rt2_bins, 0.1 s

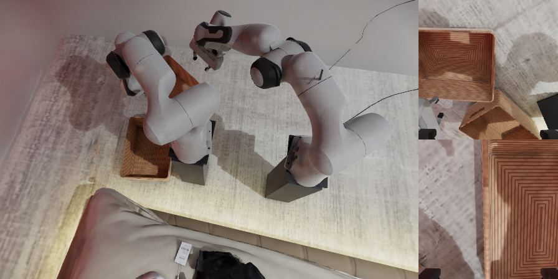R -411 -615 180, 2 12 -99, -81 58 5, 76. L -492 -310 405, 36 -33 -87, 57 81 -8, 78. Camera 319 -104 1493, -34 -7 -94, -20 98 0

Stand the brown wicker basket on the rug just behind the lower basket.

0 128 128 128 128 128 128 2 128 128 128 128 128 128 0
